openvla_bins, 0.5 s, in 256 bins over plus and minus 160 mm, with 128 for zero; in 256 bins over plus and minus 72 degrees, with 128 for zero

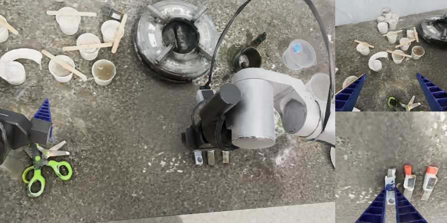R 75 91 745, -24 28 93, 96 -4 26, 17. L -264 -30 521, 2 -60 80, 95 27 18, 103. Camera 717, 25 -28 -93

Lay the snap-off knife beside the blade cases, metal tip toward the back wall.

126 129 132 128 128 129 4 128 128 128 128 128 128 255
